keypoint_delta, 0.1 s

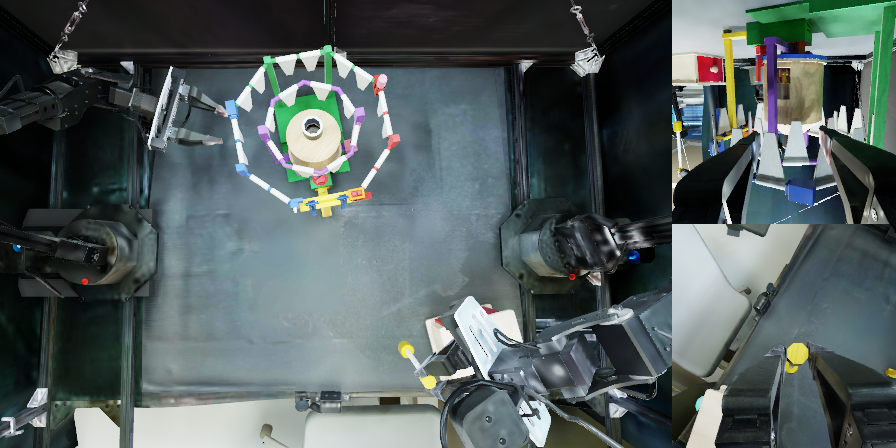R 122 479 -145, -59 72 -36, -52 0 85, 15. L -204 716 249, 91 35 -20, 20 4 98, 46. Camera 857, 2 100 9, 100 -2 0

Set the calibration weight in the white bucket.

R490489510484496518501496494 L500500500501501505499500496
